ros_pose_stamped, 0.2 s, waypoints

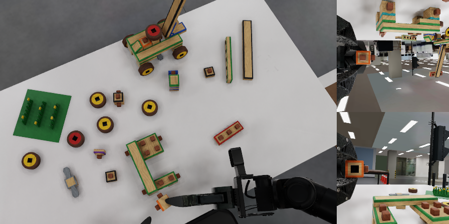R 257 -25 127, 36 93 0, 5 -2 -100, 31. L 237 37 125, 40 -92 4, -5 2 100, 47. Camera 221 -8 1004, 28 -13 -95, -43 -90 0
right_pose: {position: {x: 0.2567, y: -0.0251, z: 0.1274}, orientation: {x: -0.699, y: 0.112, z: -0.146, w: 0.691}}
right_gripper: {position: 0.0311}
left_pose: {position: {x: 0.2371, y: 0.0371, z: 0.1254}, orientation: {x: 0.681, y: 0.130, z: 0.159, w: 0.703}}
left_gripper: {position: 0.0466}

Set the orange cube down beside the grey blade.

right_pose: {position: {x: 0.2568, y: -0.0249, z: 0.1263}, orientation: {x: -0.700, y: 0.113, z: -0.147, w: 0.690}}
right_gripper: {position: 0.0000}
left_pose: {position: {x: 0.2369, y: 0.0372, z: 0.1254}, orientation: {x: 0.681, y: 0.130, z: 0.159, w: 0.703}}
left_gripper: {position: 0.0478}
